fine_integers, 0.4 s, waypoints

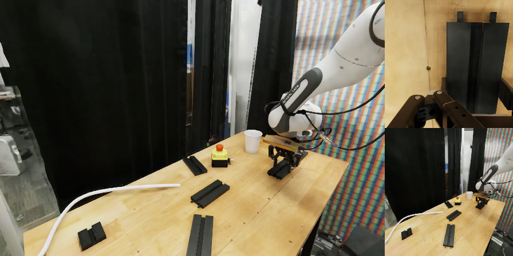R 504 -238 12, -2 -1 -100, 99 12 -2, 64. Camera 115 505 497, 78 -51 -35, -56 -83 -2
50439,-23836,1231,-20749,-23518,298,6400

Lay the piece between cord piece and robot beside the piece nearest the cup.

50646,-23811,1238,-20624,-23625,98,2419
